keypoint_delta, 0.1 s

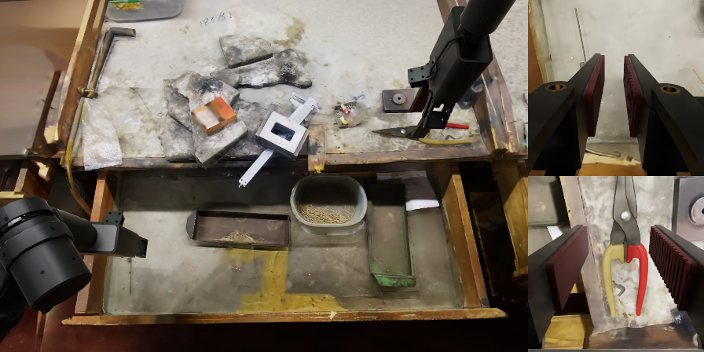R 261 592 409, 1 100 6, 10 -6 99, 47. L -285 720 204, -3 98 18, 100 4 -5, 15. Camera 656, -4 89 45, 100 4 0

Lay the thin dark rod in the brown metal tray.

R500500500499500496500499505 L483532452477503489487500479
